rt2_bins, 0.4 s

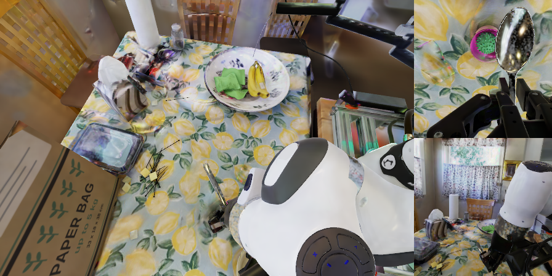R 401 156 120, 21 -22 -95, 77 63 2, 16. Camera 441 230 638, 9 -44 -89, -98 -20 1

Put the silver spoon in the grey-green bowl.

0 103 157 131 116 119 136 255
